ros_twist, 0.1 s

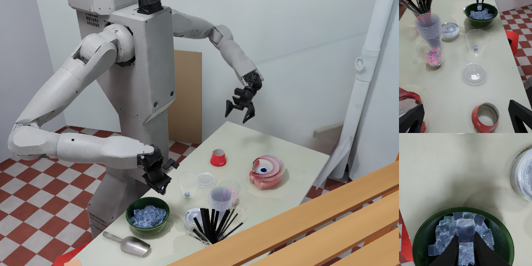R 344 -305 135, 2 20 -98, 98 -19 -2, 15. L 412 171 255, 0 -86 -51, -100 0 0, 89. Camera 1080 -1144 1175, -45 69 -56, 84 55 0

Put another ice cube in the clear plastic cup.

right_twist: {linear: {x: 0.011, y: 0.175, z: 0.006}, angular: {x: 0.03, y: 0.03, z: 0.39}}
right_gripper: {position: 0.012}
left_twist: {linear: {x: 0.000, y: 0.000, z: 0.000}, angular: {x: 0.00, y: 0.00, z: 0.00}}
left_gripper: {position: 0.090}
